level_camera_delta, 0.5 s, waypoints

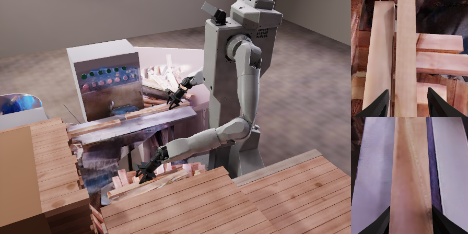R -46 1185 1862, -62 73 -28, -40 1 92, 42. L -206 1286 1257, -64 76 -10, -44 -26 86, 44. Base. Head 3 58. Camera 1240, 0 56 83, 100 0 0

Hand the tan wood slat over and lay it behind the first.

R496512501501500499458 L501505497500499500501 B500500500 E499500
